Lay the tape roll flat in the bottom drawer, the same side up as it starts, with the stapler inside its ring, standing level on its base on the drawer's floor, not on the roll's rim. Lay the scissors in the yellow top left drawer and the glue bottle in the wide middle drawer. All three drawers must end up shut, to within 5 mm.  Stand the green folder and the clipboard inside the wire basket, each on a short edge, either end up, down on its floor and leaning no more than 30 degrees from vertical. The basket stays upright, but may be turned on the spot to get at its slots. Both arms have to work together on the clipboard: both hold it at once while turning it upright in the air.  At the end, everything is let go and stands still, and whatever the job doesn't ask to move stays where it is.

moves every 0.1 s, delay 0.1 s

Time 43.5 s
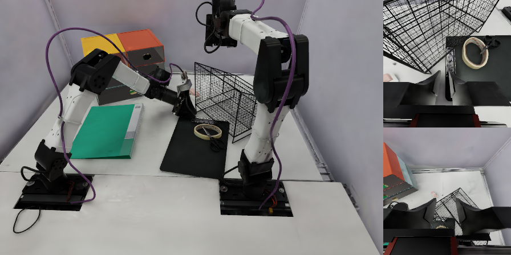C541 R526586473505540592600499495056 L506655451593532482482499402022

L503510499501498503478
L502510499501498503487
L501510500500498503500
L500510499500498503500
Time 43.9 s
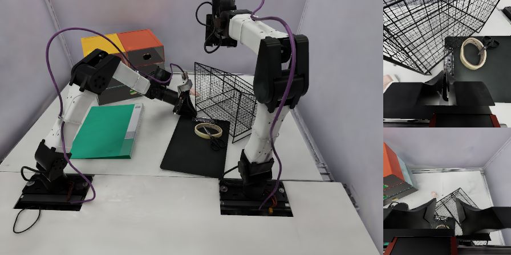C541 R526586473505540592600499495056 L507655451593532483482500402005

L499509499
L489508496499495502496
L478507494499492502496
L468507491498489502496
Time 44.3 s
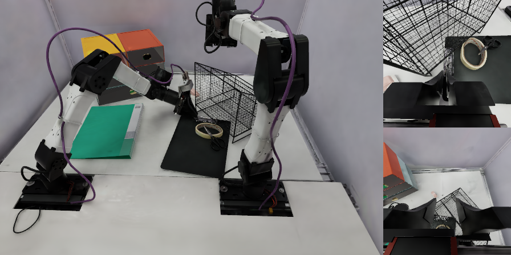C541 R526586473505540592600499495056 L507655451594531485483502401005

L461506489496487503496
L458507488494486504496
L456507488493485503496
L455507488492485503496
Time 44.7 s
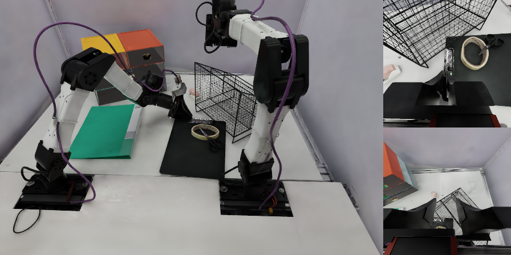C541 R526586473505540592600499495056 L501655447595531496494507400005

L455507488491484503496
L455508486491485503496
L456508485491485503496
L466508489492488502496
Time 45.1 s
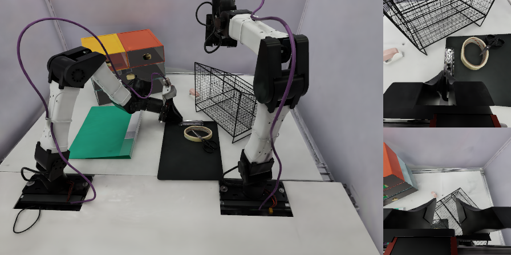C541 R526586473505540592600499495056 L491655444595531508506506400005

L469508489492489502496
L472508489492490502496
L470508487492490502496
L473508489491492503496
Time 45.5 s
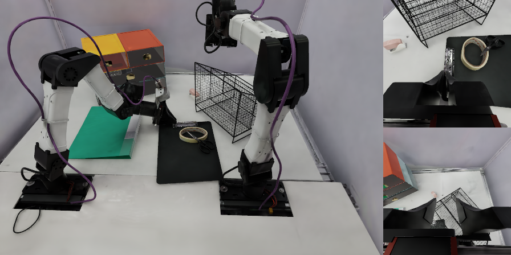C541 R526586473505540592600499495056 L485655441594530517515506401005

L476508490492493502496
L478509491492494502496
L477509490492494502496
L477509490492494503496
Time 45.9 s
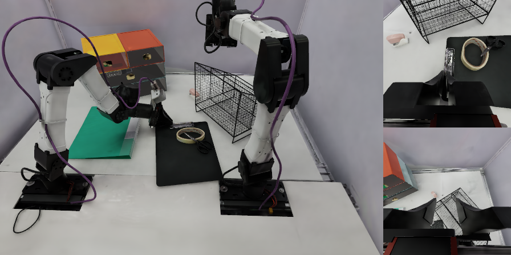C541 R526586473505540592600499495056 L482655440593530522521506402005

L478509489492494503497
L478509489491495503497
L481510490491496503500
L484510490491498503500
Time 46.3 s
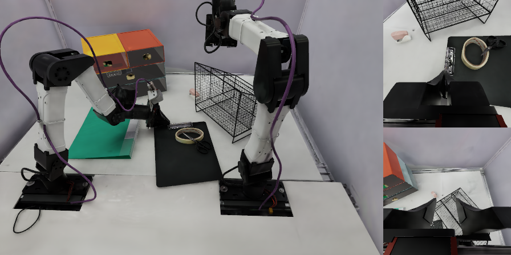C541 R526586473505540592600499495056 L479655439592530526525506403000

L487508492492499502500
L500500500500500500500
hold
hold
hold
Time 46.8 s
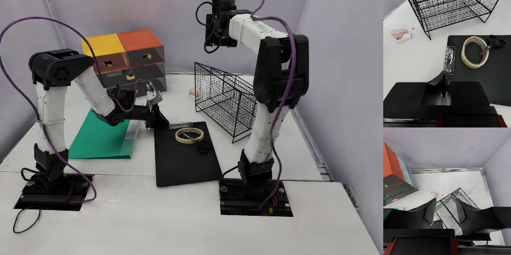C541 R526586473505540592600499495056 L479655438592530526526506404000

L499486499499501501514
L499472499499501501506
L508464491500506507513
L517456485502512510505
